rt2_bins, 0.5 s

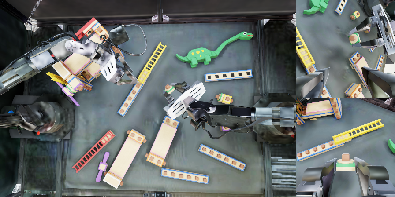R 100 -31 141, 44 50 -75, 63 -76 -14, 30. L 137 94 218, -22 -69 -69, -71 -37 60, 53. Camera -6 5 862, 10 6 -99, 0 -100 -6

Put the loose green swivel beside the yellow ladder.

0 125 148 146 124 90 189 255 122 109 126 144 191 155 29
